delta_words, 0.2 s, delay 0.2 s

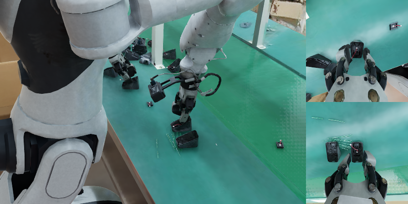R 90 643 920, -17 98 -4, -16 1 99, 35. L -88 651 1190, 49 87 0, 0 -1 -100, 36. Camera 696, 0 54 84, 100 0 0

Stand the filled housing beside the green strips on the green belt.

R right 8 up 1 away 2 tipaway 0 open 20 L right 7 up 1 away 1 tipaway 0 open 21
